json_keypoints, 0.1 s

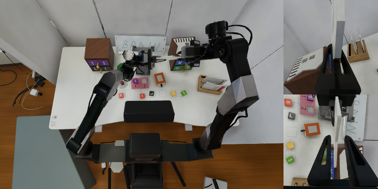R 373 -174 371, 32 64 -70, 90 1 43, 24. L 429 -116 255, -9 -97 20, -90 -1 -43, 6. Camera -10 8 983, 32 0 -95, -2 -100 0
{"right": {"points": [333.9, -250.2, 455.5, 352.8, -174.3, 361.8, 392.8, -173.8, 380.8]}, "left": {"points": [439.6, 0.8, 230.2, 417.5, -116.3, 249.2, 440.5, -116.1, 260.3]}}

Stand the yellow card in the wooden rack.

{"right": {"points": [333.4, -249.6, 455.7, 352.5, -173.7, 362.2, 392.3, -173.1, 381.2]}, "left": {"points": [439.6, 0.8, 230.2, 420.0, -116.3, 250.4, 438.0, -116.1, 259.1]}}
